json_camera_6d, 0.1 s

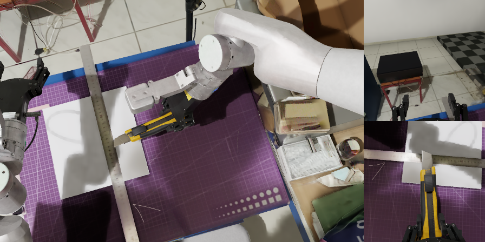R -27 -5 878, -42 44 80, -40 -88 28, 31. L -314 -104 794, -9 -84 53, 100 -9 2, 70. Camera 961, 0 -30 -95
{"right": {"position": [-0.027, -0.005, 0.878], "rotation": [-0.818, 0.201, -0.539, -0.397, -0.876, 0.276], "gripper": 0.031}, "left": {"position": [-0.314, -0.104, 0.794], "rotation": [-0.027, -0.533, -0.845, 0.996, -0.089, 0.025], "gripper": 0.070}}

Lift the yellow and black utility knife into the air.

{"right": {"position": [-0.030, -0.006, 0.878], "rotation": [-0.808, 0.222, -0.545, -0.421, -0.865, 0.272], "gripper": 0.015}, "left": {"position": [-0.314, -0.104, 0.794], "rotation": [-0.027, -0.533, -0.845, 0.996, -0.089, 0.025], "gripper": 0.070}}
